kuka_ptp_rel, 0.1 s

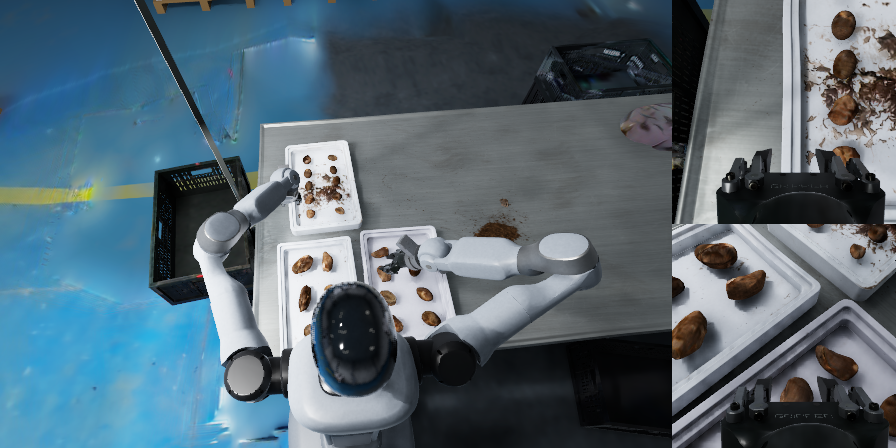R joints -122 -33 55 124 91 -21 6, 403 -174 131, 35 37 -86, 76 -65 2, 49. L joints 154 70 -86 -54 -153 37 -39, 716 159 106, 34 3 -94, 4 -100 -2, 48. Camera -146 28 1374, 51 -3 -86, -9 -100 -2

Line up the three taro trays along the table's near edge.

R: PTP_REL {A1 -0.69, A2 -0.84, A3 0.93, A4 -0.61, A5 1.21, A6 0.00, A7 0.93}
R: GRIP(49.3)
L: GRIP(49.3)
